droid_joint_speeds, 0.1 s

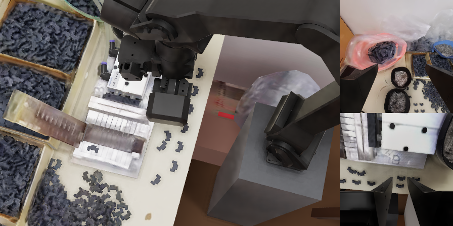R joints -14 82 47 -55 0 -20, 210 -274 41, 0 -1 -100, 11 -99 1, 26. L joints -1 71 74 -43 1 -1, 358 213 279, 77 -2 -64, -1 -100 2, 86. Camera 143 -2 756, 8 -29 -95, -96 -26 -1

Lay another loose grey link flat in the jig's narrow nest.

[-0.05, -0.05, -0.04, -0.01, 0.04, 0.18, 0.69, 0.00, 0.00, 0.00, 0.00, 0.00, 0.00, 0.00]
